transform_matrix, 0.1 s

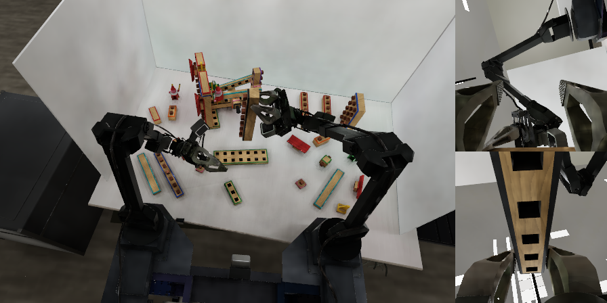R 298 -14 421, -12 84 52, -99 -13 -1, 32. L 169 74 271, -43 -89 16, 22 -27 -94, 61. Camera -197 31 996, 50 3 -87, 7 -100 1
right matrix: -0.059 -0.991 -0.121 0.298 0.520 -0.134 0.844 -0.014 -0.852 -0.013 0.523 0.421; gripper: 0.032
left matrix: -0.877 0.218 -0.429 0.169 0.367 -0.273 -0.889 0.074 -0.311 -0.937 0.160 0.271; gripper: 0.061

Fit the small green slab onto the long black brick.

right matrix: -0.045 -0.989 -0.138 0.293 0.540 -0.141 0.830 -0.015 -0.840 -0.037 0.541 0.431; gripper: 0.000
left matrix: -0.865 0.255 -0.432 0.176 0.362 -0.278 -0.890 0.073 -0.348 -0.926 0.148 0.264
